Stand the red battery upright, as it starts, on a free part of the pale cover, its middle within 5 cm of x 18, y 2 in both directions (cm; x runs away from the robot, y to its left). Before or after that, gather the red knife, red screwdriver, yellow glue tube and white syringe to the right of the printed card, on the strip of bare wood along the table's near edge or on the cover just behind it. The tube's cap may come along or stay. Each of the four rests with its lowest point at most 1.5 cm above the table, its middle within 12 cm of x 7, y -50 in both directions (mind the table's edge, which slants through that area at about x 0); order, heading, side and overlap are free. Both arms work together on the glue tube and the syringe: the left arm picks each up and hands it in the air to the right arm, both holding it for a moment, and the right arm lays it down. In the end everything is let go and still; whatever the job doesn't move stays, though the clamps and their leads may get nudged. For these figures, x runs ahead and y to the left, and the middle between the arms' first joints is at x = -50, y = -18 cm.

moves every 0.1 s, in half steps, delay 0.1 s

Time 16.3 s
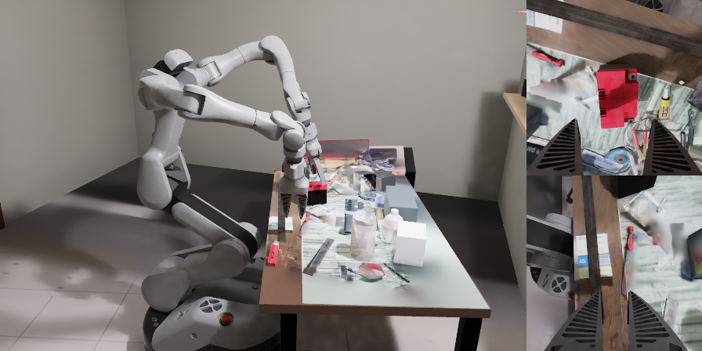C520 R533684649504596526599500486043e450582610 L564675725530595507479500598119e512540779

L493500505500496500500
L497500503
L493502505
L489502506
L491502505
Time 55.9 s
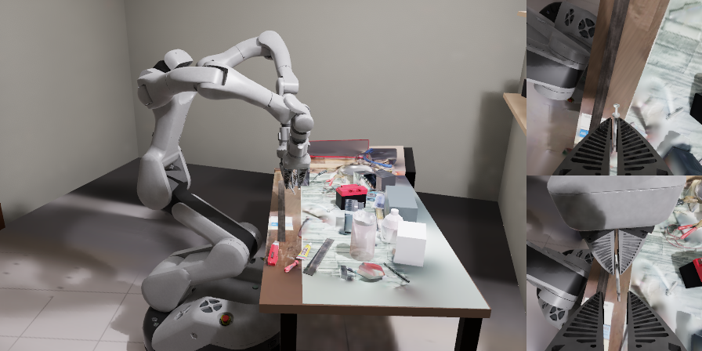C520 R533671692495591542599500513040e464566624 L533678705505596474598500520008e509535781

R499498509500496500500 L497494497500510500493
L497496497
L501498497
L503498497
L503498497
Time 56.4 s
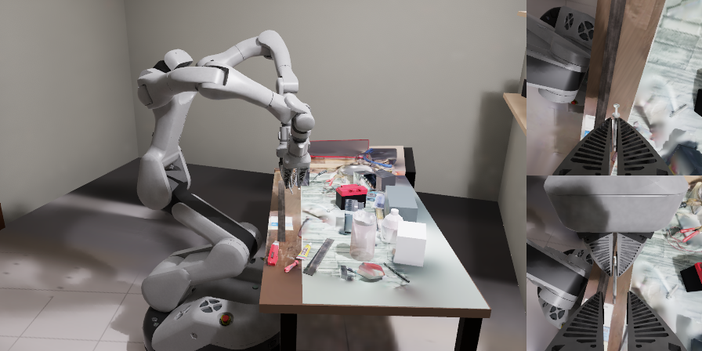C520 R533671693494591542599500515040e465566625 L532677705503597474599501515008e508534781

L503498497
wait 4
R500504500
R499506503
R499514504
R501520508
R499522509
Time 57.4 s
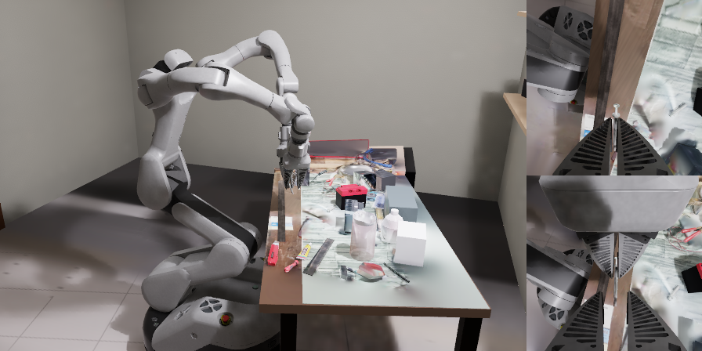C520 R533672694494590542599500515040e465567625 L532677705504596474599500515008e508534781

R498520507
R499516504
R499514503
R500514500
R500514500
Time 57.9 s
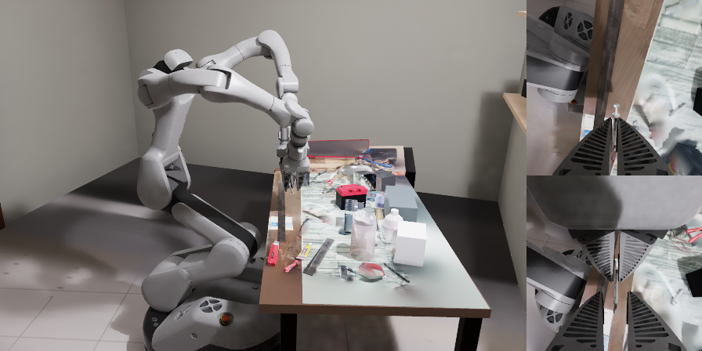C520 R533676696494590543599500516040e466569626 L532677705504596474599500515008e508534781

R500514500
R500514500
R501512497498502501460
R501508496498502501460
R501504496498500501481
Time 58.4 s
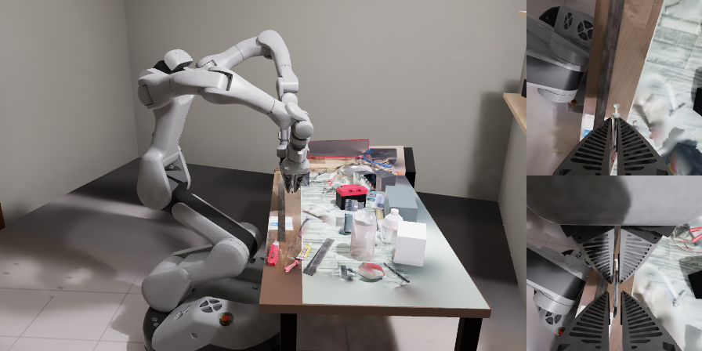C520 R533678697494590542599500516013e467570626 L532677705504596474599500515008e508534781

R501504496500500500494
R501504496500502500494
R500504494498502501494
R501502496
R501502496
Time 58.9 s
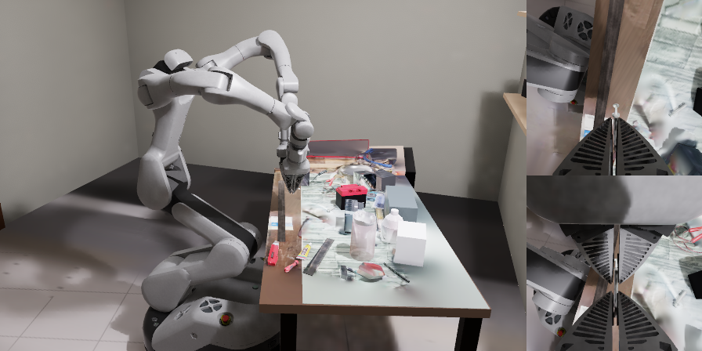C520 R533678697494590543599499516006e467570626 L532677705504597474599500515008e508534781

R500502494
R500502494
R500502494
R500502494
R500502494
R500502494
R501502496 L500500500500500500529
R501502496 L500500500500500500529
R501502496 L500500500500500500522
L500500500500500500505
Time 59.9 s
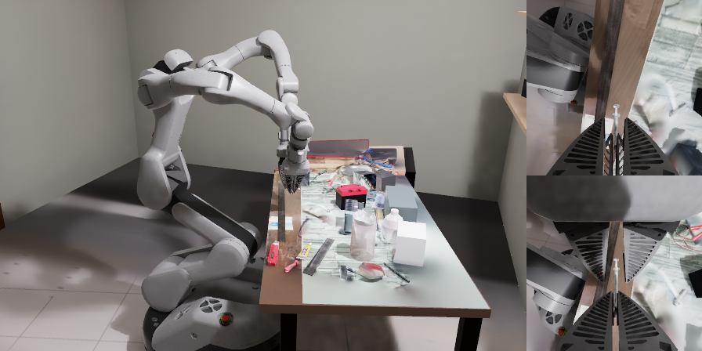C520 R533678697494591542599500515006e467570626 L532677705504597474599500515033e508534781

hold
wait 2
R503498490 L499500503
R504498482 L500498506
R505498460 L498496513
R508500444 L499496520
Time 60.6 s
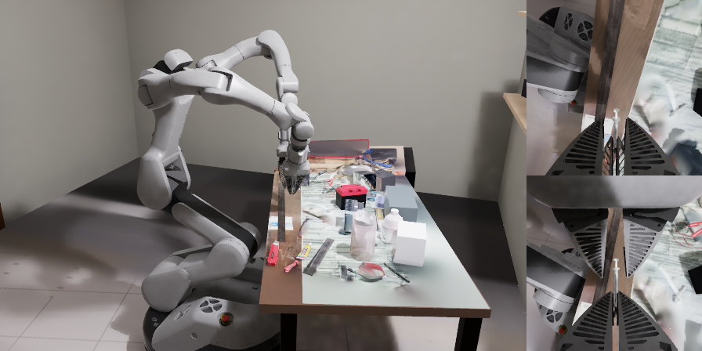C520 R533679694494591542599500515006e466570625 L532677705504597474599500515036e508534782

R506502434 L497494522
R501506432502504499494 L495494523
R497508431502508499494 L496494525
R496508429502510499494 L494494525
R496508429500512500494 L494494525
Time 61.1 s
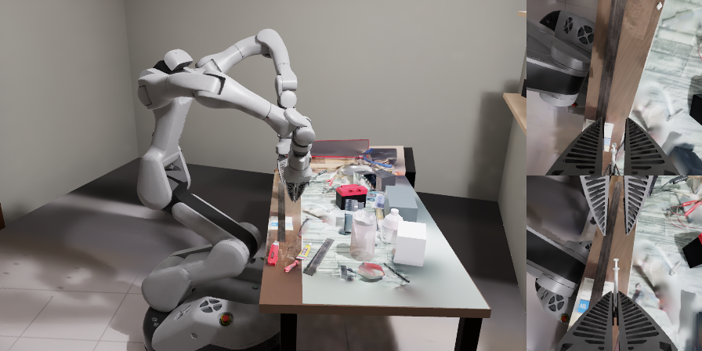C520 R534679677496591542599499511006e461572620 L531676711504596474599500515036e507533787

R494508430500514500494 L494492525
R494508430500514500494e466518470 L494492524500500500506
R494508430502512499494e466522472 L494492524500500500506
R491512433503514501494 L494492524500500500507
R490512431501512502494 L492492524500500500505
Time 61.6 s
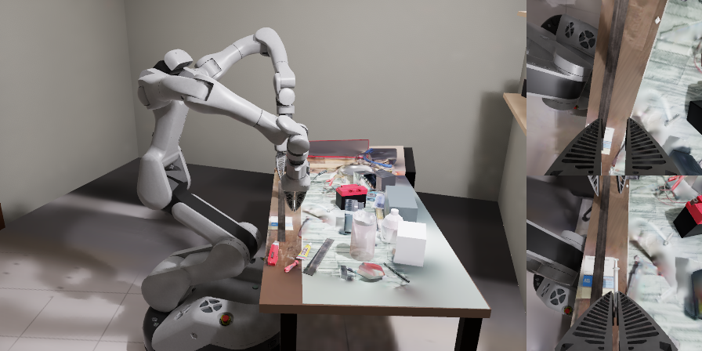C520 R533681659501591542600499499006e453574613 L530674716504596474599500515041e505532793

R490512429500512500494 L492492524500500500506
R490514429500512500494 L492492524500500500505
R491514429502514499494 L492492524500500500506
R490514429503514501494 L491492522500500500505
R488518430501512502494 L491492522501500502506
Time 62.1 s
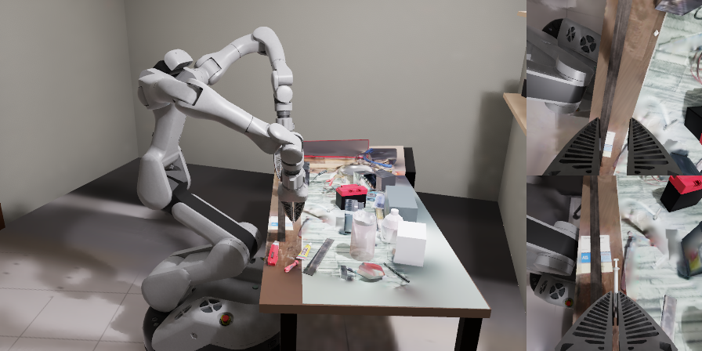C520 R532684641506591542599499488006e447577608 L528672722504596474599500515049e502531799

R488520432500512500494 L491492522501500502505
R487524434500512500494 L492492524500500500507
R488526432501512502494 L491492522500500500505
R487530441501512502494 L491490522500500500505
R492530454502512499494 L493492522
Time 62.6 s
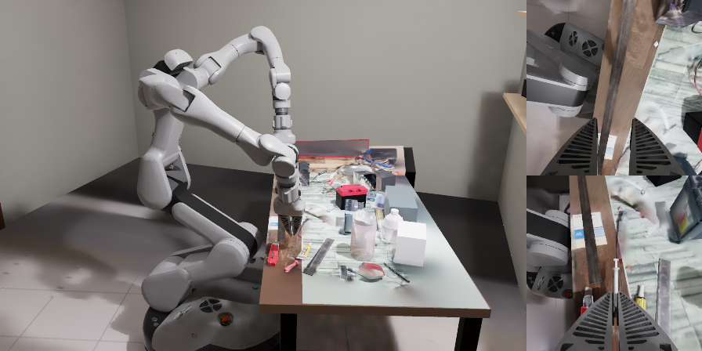C520 R530689623510591540597499477006e443582606 L526670727504596474599500515058e500530805

R498518475502508499494 L494494513e493508522
R498518484502506499494 L494494513e494510524
R502520487502506499494 L492496518
R500516489 L493496515
R501514496 L495494515
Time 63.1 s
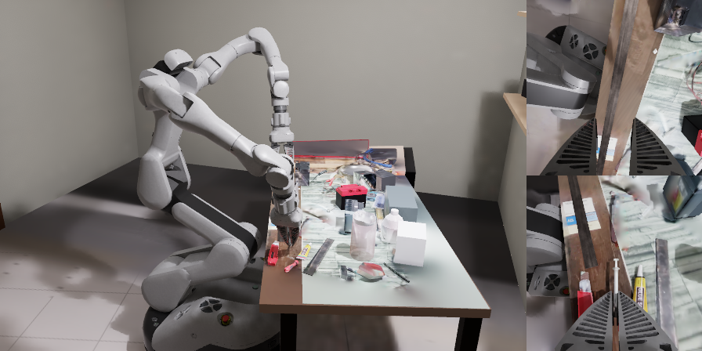C520 R528694616513591539595499470006e442586606 L525669731504596474599500515060e497532811

R502514499 L493496517
R501516502 L492496513
R499514504 L493496511
R499510504 L494496513
R502510506 L494496513
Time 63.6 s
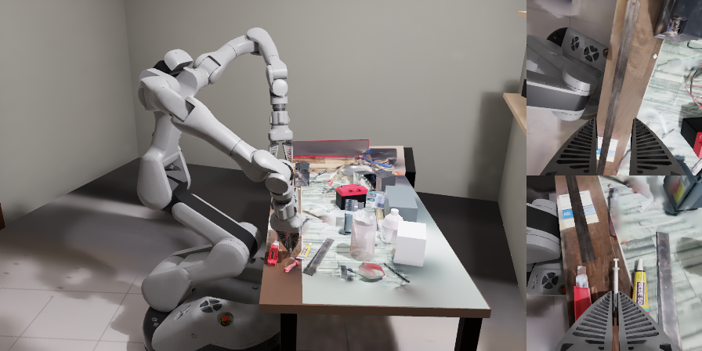C520 R528698614513591539595499470006e443589607 L524668734504596474599500515060e495532814

R502506506 L496498508
R501506508 L496498508
R501508508 L495498510
R503506508 L494498508
R504502505 L498500505
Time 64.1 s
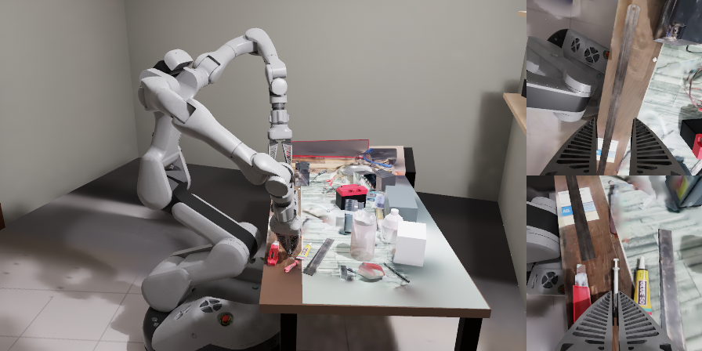C520 R528700614513591539595500470006e443591607 L523667736504596474599500515060e494532816

R504498505 L497500503
R503498508 L497500503
R503498508 L497500503
R503498508 L497502503
R502500506
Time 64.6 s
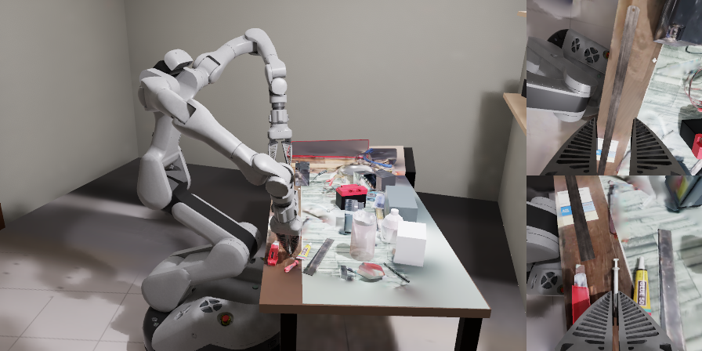C520 R528700614513591539595499470006e443591608 L523667736504596474599500515060e493532817

hold
hold
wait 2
R500500500500500500516
R500500500500500500516
R500500500500500500513
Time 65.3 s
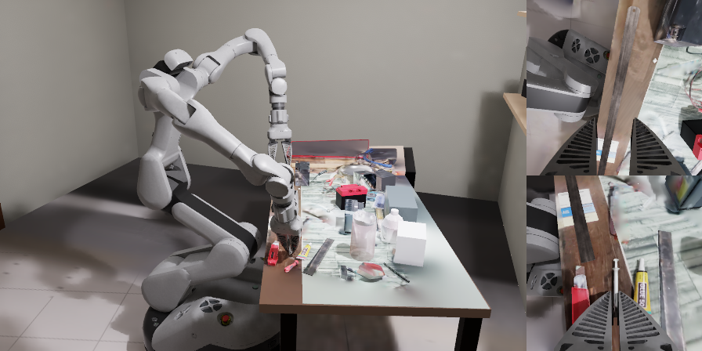C520 R528700615513591540595499470014e443591608 L523667736504596474599500515060e493532817

hold
hold
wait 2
R500486500
R500472500
R490438495500502500520
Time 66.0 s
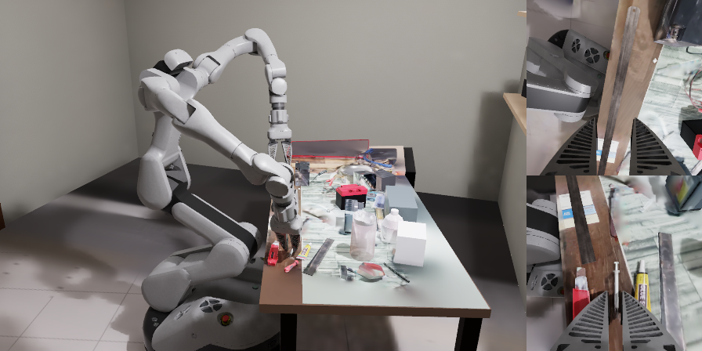C520 R529699616513590540595499470020e442590607 L523667736504596474599500515060e493532817

R478416491498502501520
R471404489497500499529
R467402491499500498521
R476426492499502498511
R486452490
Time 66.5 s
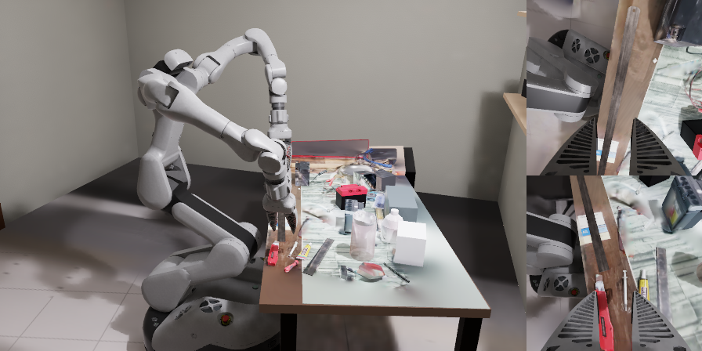C520 R522679616513590541596499470058e433577602 L523667736504596474599500515060e493532817

R488478491
R493494492
R495502493
R495502493
R494502494
R494502494
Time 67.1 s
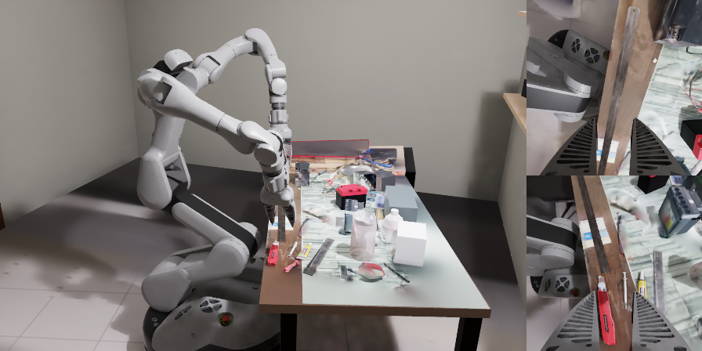C520 R521675616514590541595499470059e430574601 L523667736504596474599500515060e493532817

R497502497
hold
hold
hold
hold
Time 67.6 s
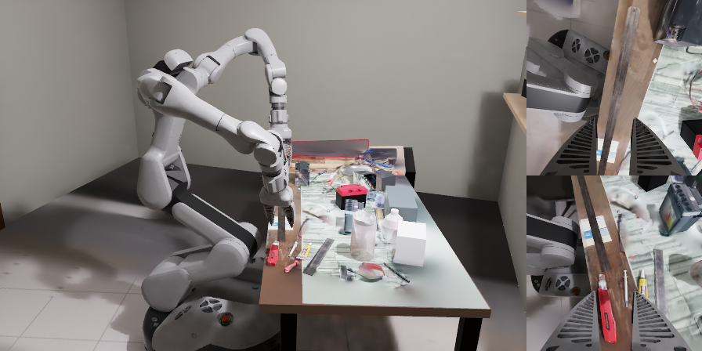C520 R521675615514590540595499470059e430574601 L523667736504596474599500515060e493532817

hold
hold
hold
hold
hold
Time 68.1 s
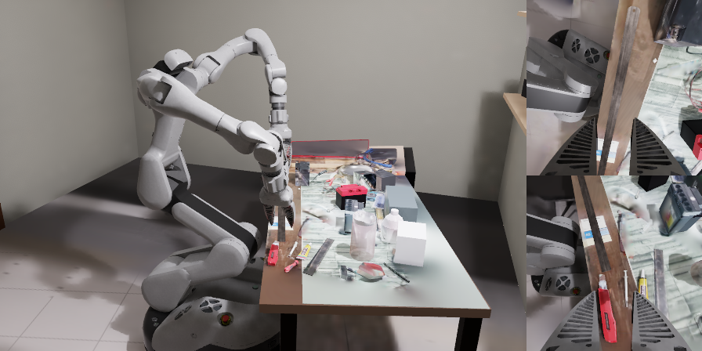C520 R521675615514590540595499470059e430574601 L523667736504596474599500515060e493532817

hold
hold
hold
hold
hold
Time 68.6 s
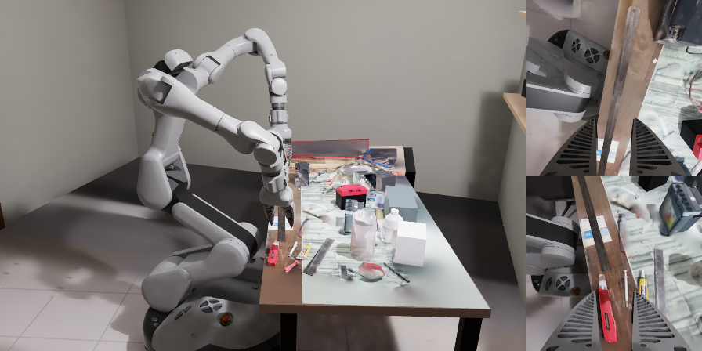C520 R521675615514590540595499470059e430574601 L523667736504596474599500515060e493532817

done
